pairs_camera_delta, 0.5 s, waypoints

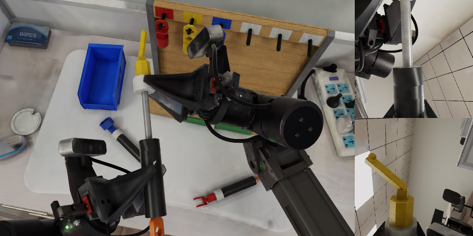R -36 -42 405, -93 -21 -29, -34 24 91, 26. L -29 68 377, 76 -59 -27, -43 -15 -89, 24. Camera 817, 0 -41 -91

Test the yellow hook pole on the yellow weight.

R: position x=+2 y=-5 z=-4 rotation rx=-2.5 ry=-16.0 rz=+4.9 grip=-26 | L: position x=-2 y=+0 z=-5 rotation rx=+1.9 ry=+22.3 rz=-4.3 grip=-24
